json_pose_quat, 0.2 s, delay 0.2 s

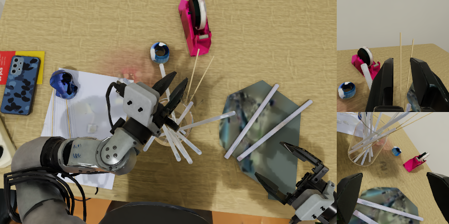R 180 -208 199, 56 79 -27, 77 -36 52, 77. L 300 1 271, 86 -51 -6, -48 -85 22, 20. Camera 149 19 701, 20 -1 -98, 12 -99 4
{"right": {"position": [0.180, -0.208, 0.199], "rotation": [0.114, -0.576, -0.552, -0.592], "gripper": 0.077}, "left": {"position": [0.300, 0.001, 0.271], "rotation": [0.251, 0.718, -0.113, 0.639], "gripper": 0.020}}

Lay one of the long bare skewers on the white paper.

{"right": {"position": [0.194, -0.216, 0.225], "rotation": [0.178, -0.588, -0.475, -0.630], "gripper": 0.079}, "left": {"position": [0.300, 0.001, 0.272], "gripper": 0.019}}
